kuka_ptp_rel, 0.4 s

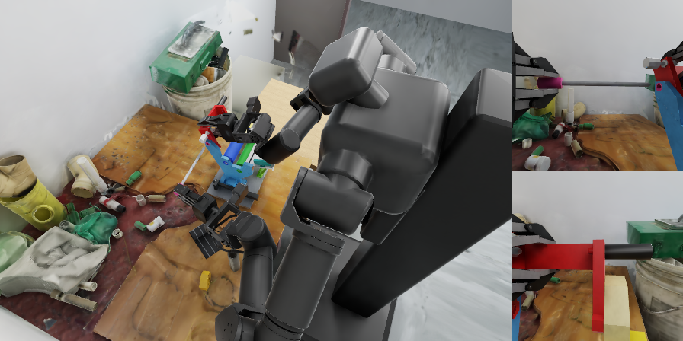R joints -34 -24 80 -116 -94 -76 -51, 475 -42 245, 94 8 -34, -34 -4 -94, 35. L joints -5 61 -60 -132 -44 55 22, 419 197 221, 98 -17 0, 0 0 -100, 18. Camera -1 540 1028, 25 -52 -82, -90 -44 0

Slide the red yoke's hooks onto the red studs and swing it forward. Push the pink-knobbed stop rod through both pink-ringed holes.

R: PTP_REL {A1 1.38, A2 0.07, A3 -0.69, A4 -0.01, A5 0.38, A6 0.44, A7 1.78}
R: GRIP(0.0)
L: GRIP(0.0)
